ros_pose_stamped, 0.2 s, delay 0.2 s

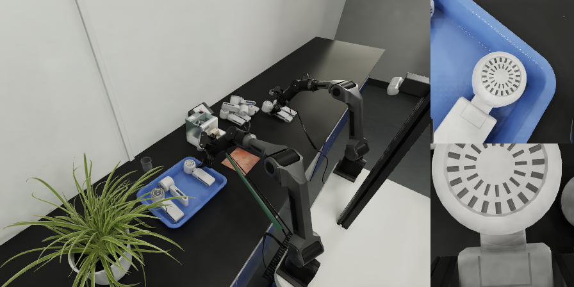R 478 -426 86, 49 0 -87, 1 -100 0, 44. L 527 175 121, 66 21 -72, 53 -81 25, 80. Camera 0 741 842, 48 -60 -64, -78 -62 0
right_pose: {position: {x: 0.4783, y: -0.4262, z: 0.0860}, orientation: {x: -0.968, y: -0.006, z: -0.251, w: 0.000}}
right_gripper: {position: 0.0439}
left_pose: {position: {x: 0.5270, y: 0.1754, z: 0.1211}, orientation: {x: 0.875, y: 0.309, z: 0.371, w: 0.013}}
left_gripper: {position: 0.0800}

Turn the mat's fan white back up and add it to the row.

right_pose: {position: {x: 0.4783, y: -0.4258, z: 0.0774}, orientation: {x: -0.968, y: -0.006, z: -0.251, w: 0.000}}
right_gripper: {position: 0.0000}
left_pose: {position: {x: 0.5629, y: 0.1836, z: 0.0786}, orientation: {x: 0.889, y: 0.296, z: 0.346, w: -0.055}}
left_gripper: {position: 0.0805}
